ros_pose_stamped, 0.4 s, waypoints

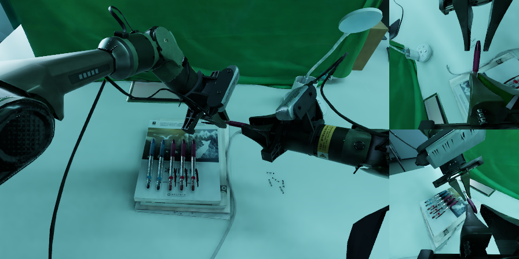R 350 -74 165, 58 72 -39, 78 -63 -1, 25. L 386 -18 144, 5 -63 -77, -82 42 -40, 8. Camera 5 53 518, 68 -2 -73, 2 -100 4
right_pose: {position: {x: 0.3501, y: -0.0737, z: 0.1653}, orientation: {x: -0.754, y: -0.356, z: -0.497, w: 0.240}}
right_gripper: {position: 0.0248}
left_pose: {position: {x: 0.3856, y: -0.0175, z: 0.1436}, orientation: {x: 0.442, y: -0.831, z: 0.309, w: 0.133}}
left_gripper: {position: 0.0081}

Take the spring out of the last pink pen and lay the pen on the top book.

right_pose: {position: {x: 0.3589, y: -0.0608, z: 0.1579}, orientation: {x: -0.755, y: -0.356, z: -0.496, w: 0.241}}
right_gripper: {position: 0.0244}
left_pose: {position: {x: 0.3856, y: -0.0175, z: 0.1436}, orientation: {x: 0.442, y: -0.831, z: 0.310, w: 0.133}}
left_gripper: {position: 0.0000}
